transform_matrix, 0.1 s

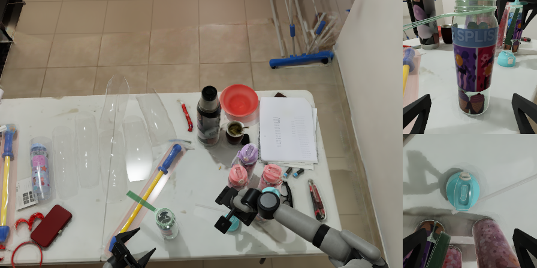R 391 -69 132, 4 10 -99, 60 80 10, 89. L 297 236 101, 65 -75 -6, -76 -66 0, 87. Camera 20 31 1354, 48 1 -88, 0 -100 -1
right matrix: -0.801 0.598 0.036 0.391 0.598 0.795 0.101 -0.069 0.032 0.103 -0.994 0.132; gripper: 0.089
left matrix: 0.040 -0.755 0.654 0.297 -0.043 -0.656 -0.754 0.236 0.998 0.002 -0.059 0.101; gripper: 0.087

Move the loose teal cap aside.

right matrix: -0.881 0.473 0.015 0.387 0.473 0.879 0.062 -0.060 0.016 0.062 -0.998 0.104
left matrix: 0.041 -0.755 0.655 0.297 -0.043 -0.656 -0.753 0.235 0.998 0.003 -0.059 0.101; gripper: 0.088
